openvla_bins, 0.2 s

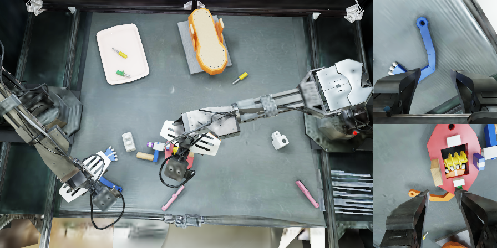R 15 56 834, 2 27 96, -93 -36 12, 35. L -276 161 876, -2 28 96, -68 70 -21, 45. Camera 937, 1 -28 -96

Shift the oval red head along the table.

129 133 129 128 121 104 130 128 128 128 128 128 128 165
